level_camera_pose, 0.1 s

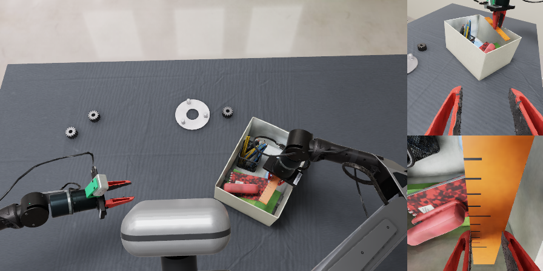R 220 1040 330, -8 99 -9, 84 1 -55, 27. L -217 922 264, 89 34 29, 35 -11 -93, 39. Camera 1208, 0 90 43, 100 0 0
R555760332492599491584501445027 L446731316589534529535489407039

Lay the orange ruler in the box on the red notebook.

R555764332492599491584502445000 L446731316589534529534489407040
